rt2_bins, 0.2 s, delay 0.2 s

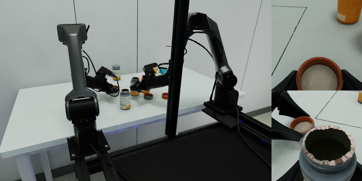R 291 -10 69, 81 42 -41, 44 -89 -4, 50. L 374 86 44, 26 -83 -50, -96 -24 -11, 50. Camera -546 377 446, 83 -39 -40, -42 -91 0

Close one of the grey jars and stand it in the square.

0 129 138 151 147 124 139 144 131 134 152 130 100 121 144
